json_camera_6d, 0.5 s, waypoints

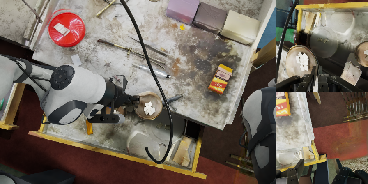R 367 110 814, -6 34 94, 88 47 -11, 66. L -13 45 932, 50 24 84, -86 5 50, 8. Camera 968, 0 -23 -97
{"right": {"position": [0.367, 0.110, 0.814], "rotation": [0.476, -0.816, 0.328, 0.877, 0.467, -0.109], "gripper": 0.066}, "left": {"position": [-0.013, 0.045, 0.932], "rotation": [-0.078, 0.971, -0.228, -0.865, 0.048, 0.500], "gripper": 0.008}}

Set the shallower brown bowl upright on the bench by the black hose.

{"right": {"position": [0.367, 0.110, 0.814], "rotation": [0.475, -0.816, 0.328, 0.877, 0.467, -0.108], "gripper": 0.066}, "left": {"position": [-0.024, -0.016, 0.942], "rotation": [-0.099, 0.969, -0.227, -0.873, 0.025, 0.488], "gripper": 0.000}}
